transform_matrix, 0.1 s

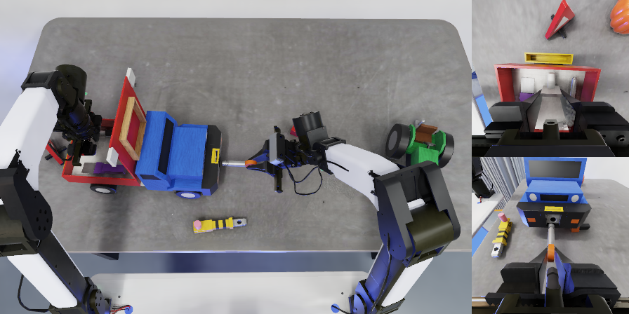R 333 -52 57, 4 83 -56, 100 -5 0, 12. L 372 335 94, 0 6 -100, 100 -2 0, 33. Camera 9 -5 835, 41 -1 -91, -1 -100 1
right matrix: 0.028 0.999 0.042 0.333 0.561 -0.051 0.826 -0.052 0.827 0.000 -0.562 0.057; gripper: 0.012
left matrix: 0.018 1.000 -0.001 0.372 0.998 -0.018 0.059 0.335 0.059 -0.002 -0.998 0.094; gripper: 0.033

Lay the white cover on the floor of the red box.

right matrix: 0.035 0.998 0.048 0.336 0.562 -0.059 0.825 -0.052 0.826 -0.002 -0.563 0.058; gripper: 0.000
left matrix: 0.018 1.000 -0.005 0.373 0.998 -0.018 0.064 0.335 0.064 -0.006 -0.998 0.092; gripper: 0.046
